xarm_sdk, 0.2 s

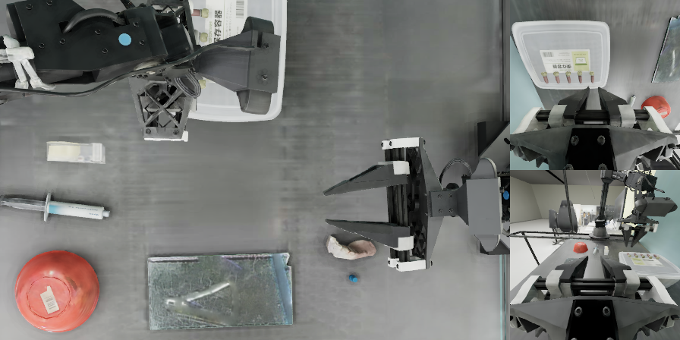R -21 -140 170, -6 100 2, 100 6 1, 24. L 130 45 131, -1 -11 -99, -100 5 0, 17. Camera 16 12 859, 1 -8 -100, 0 -100 8
right.set_servo_cartesian([-20.7, -140.4, 170.3, 36.5, -88.6, -123.2])
right.set_gripper_position(314)
left.set_servo_cartesian([130.1, 45.2, 131.4, 179.9, -6.3, -92.6])
left.set_gripper_position(232)

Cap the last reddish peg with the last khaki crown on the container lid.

right.set_servo_cartesian([-20.7, -140.4, 170.5, 35.8, -88.6, -122.5])
right.set_gripper_position(319)
left.set_servo_cartesian([126.3, 58.3, 154.2, 180.2, -6.8, -92.5])
left.set_gripper_position(243)
